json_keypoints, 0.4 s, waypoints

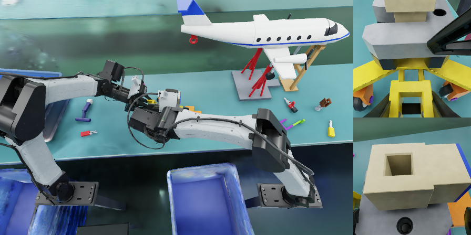R 292 29 125, 84 -10 -53, -12 -99 0, 98. L 329 114 89, -7 -86 -50, -100 8 0, 32. Camera -85 -3 714, 49 1 -87, 1 -100 -1
{"right": {"points": [191.3, 40.9, 188.5, 299.6, 86.9, 125.1, 285.4, -29.8, 125.3]}, "left": {"points": [337.9, 217.6, 149.6, 303.5, 116.4, 89.2, 355.3, 112.1, 89.2]}}

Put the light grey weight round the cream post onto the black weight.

{"right": {"points": [127.8, 39.4, 233.1, 241.3, 82.4, 177.2, 221.2, -33.7, 171.6]}, "left": {"points": [337.8, 217.5, 149.6, 309.3, 115.8, 89.2, 349.1, 112.5, 89.2]}}
